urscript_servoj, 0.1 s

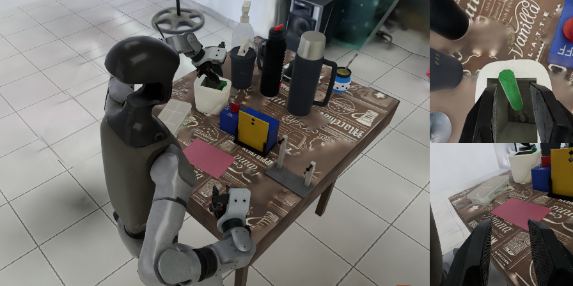R joints 52 -51 -18 -27 60 -14 70, 108 -148 149, 44 90 -5, 86 -43 -27, 27. L joints -84 73 -67 21 -38 33 -51, 395 218 150, 51 -31 -80, -79 -55 -29, 26. Camera -240 -574 864, 43 56 -71, 79 -61 0
servoj([0.8994, -0.8818, -0.3171, -0.4725, 1.0486, -0.2366, 1.2140]) # right
rq_move(170) # right
servoj([-1.4716, 1.2776, -1.1629, 0.3685, -0.6703, 0.5705, -0.8947]) # left
rq_move(175) # left

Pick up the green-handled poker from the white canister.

rq_move(167) # right
servoj([-1.4347, 1.3057, -1.1243, 0.4278, -0.7363, 0.5133, -0.9259]) # left
rq_move(172) # left
